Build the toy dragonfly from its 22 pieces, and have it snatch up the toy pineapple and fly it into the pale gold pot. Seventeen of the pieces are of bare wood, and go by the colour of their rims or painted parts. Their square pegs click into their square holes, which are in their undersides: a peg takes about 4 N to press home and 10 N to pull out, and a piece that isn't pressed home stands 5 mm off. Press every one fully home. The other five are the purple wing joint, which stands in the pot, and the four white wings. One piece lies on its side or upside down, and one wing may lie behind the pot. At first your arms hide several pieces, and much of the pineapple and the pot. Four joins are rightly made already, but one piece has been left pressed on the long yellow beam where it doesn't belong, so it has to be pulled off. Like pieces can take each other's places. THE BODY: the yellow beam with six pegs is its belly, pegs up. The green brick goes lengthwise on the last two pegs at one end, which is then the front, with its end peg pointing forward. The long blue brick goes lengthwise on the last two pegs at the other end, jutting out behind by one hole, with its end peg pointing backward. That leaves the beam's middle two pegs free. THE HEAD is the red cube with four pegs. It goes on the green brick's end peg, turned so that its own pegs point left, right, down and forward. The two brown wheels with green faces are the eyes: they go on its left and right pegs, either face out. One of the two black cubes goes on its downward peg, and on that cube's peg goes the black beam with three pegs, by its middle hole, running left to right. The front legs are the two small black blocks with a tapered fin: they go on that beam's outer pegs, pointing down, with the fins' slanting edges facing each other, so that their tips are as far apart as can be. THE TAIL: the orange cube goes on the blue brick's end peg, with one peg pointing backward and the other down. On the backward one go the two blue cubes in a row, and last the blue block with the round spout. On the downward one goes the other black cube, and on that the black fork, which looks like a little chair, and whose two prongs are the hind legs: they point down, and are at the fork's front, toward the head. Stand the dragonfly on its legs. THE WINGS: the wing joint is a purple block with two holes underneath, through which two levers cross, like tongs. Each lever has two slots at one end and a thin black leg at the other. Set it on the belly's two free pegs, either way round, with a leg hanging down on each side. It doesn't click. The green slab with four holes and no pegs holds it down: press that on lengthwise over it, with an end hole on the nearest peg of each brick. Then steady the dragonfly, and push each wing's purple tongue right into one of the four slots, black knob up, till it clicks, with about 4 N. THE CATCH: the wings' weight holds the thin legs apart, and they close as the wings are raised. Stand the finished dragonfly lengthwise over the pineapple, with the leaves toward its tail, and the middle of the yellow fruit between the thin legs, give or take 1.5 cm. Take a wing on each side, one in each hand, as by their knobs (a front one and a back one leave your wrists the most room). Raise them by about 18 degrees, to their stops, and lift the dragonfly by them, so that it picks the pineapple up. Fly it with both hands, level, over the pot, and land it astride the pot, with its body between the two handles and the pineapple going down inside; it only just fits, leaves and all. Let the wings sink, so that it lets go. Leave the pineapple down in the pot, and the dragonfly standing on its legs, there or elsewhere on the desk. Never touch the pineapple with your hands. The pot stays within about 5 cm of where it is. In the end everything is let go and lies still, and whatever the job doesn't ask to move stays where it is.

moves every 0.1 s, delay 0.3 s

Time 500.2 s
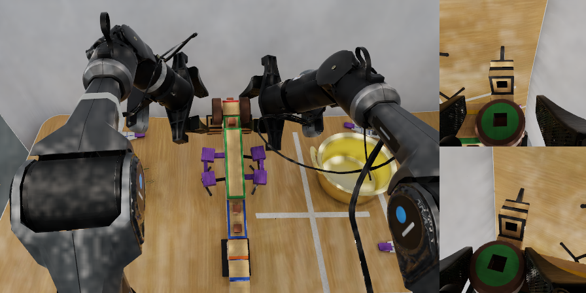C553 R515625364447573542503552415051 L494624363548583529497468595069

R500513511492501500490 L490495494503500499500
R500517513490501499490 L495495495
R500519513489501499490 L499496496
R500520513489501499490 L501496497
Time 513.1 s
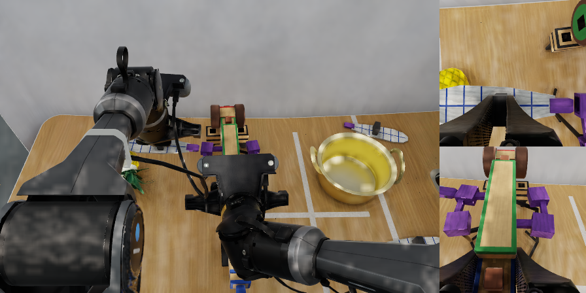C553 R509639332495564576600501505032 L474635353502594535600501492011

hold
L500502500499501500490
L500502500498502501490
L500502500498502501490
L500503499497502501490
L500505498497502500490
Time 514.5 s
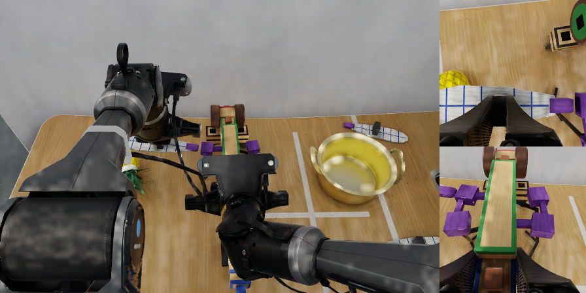C553 R509639332495564576600501505032 L474635354501594533599502489011

hold
L500501500
hold
L502501500
L503501500
L505501499
L505501499
L505501499
L505500500
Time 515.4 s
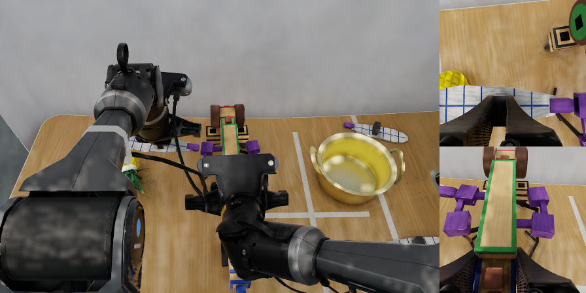C553 R509639332495564576600501505032 L475635354502594533599502489011

L504500500
L502500500
hold
hold
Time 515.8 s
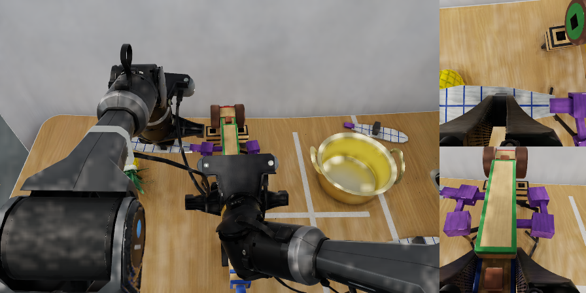C553 R509639332495564576600501505032 L476635354503594533599501490011

hold
L502499500
L504498500
L506498500
L508499499
R497499500500498501490 L510499499
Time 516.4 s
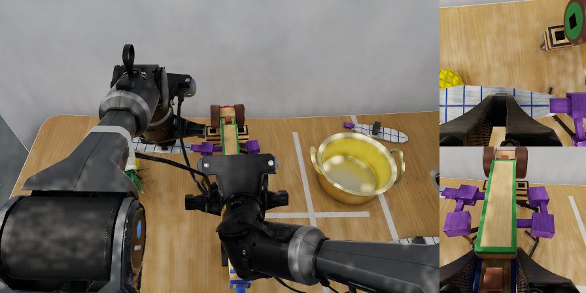C553 R509639332495564576600501505032 L477635353502594533599501490011

R493499500500497501490 L511499499501500498490
R489498499500495502490 L512499499
R484497498500493503490 L515499498500500497490
R483497498500493503490 L514500498500500495490
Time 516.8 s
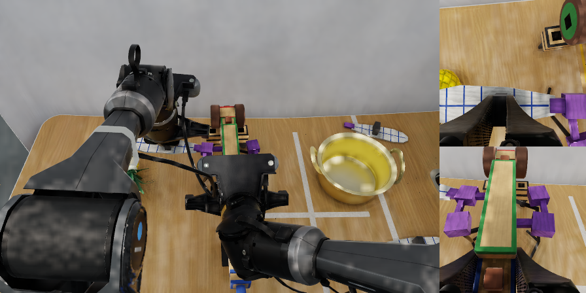C553 R509639332495564576600501505032 L478635353501594533599502490011

R482497498500492503490 L514501498499500494490
R483497498500493503490 L514500497500500495490
R483496498500493503490 L512499497500499497490
R483497498500493503490 L510498498500500499490
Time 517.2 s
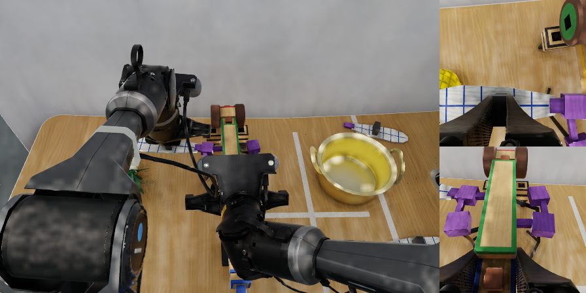C553 R509639332495564576600501505032 L479635353501594533600502491011

R483497498500493503490 L508497498500500501490
R483496498500493503490 L507498499500502500490
R483497498500493503490 L506499500
R484497498500493503490 L506500500499503497490
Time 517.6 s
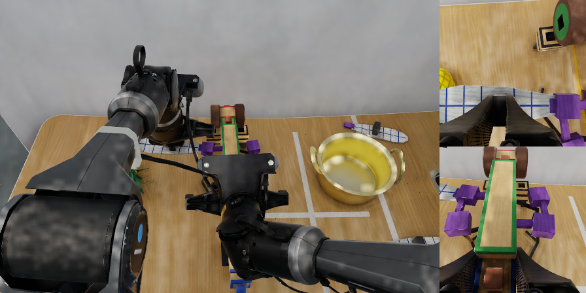C553 R509639332495564576600501505032 L480635353502594533600500492011

R485497498500493503490 L506501500499503496490
R486497498500494502490 L508500499500501496490
R488497498500495502490 L511499498500500497490
R500499499500501500490 L507499499500500499490
